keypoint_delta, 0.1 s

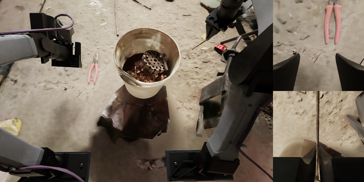R 297 435 395, 25 96 14, 60 -4 -80, 4. L -279 546 329, 3 89 46, 100 0 -7, 66. Camera 696, 1 94 35, 100 -1 0

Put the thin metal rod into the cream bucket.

R443448464477499516482501535 L500500500500500500500500500
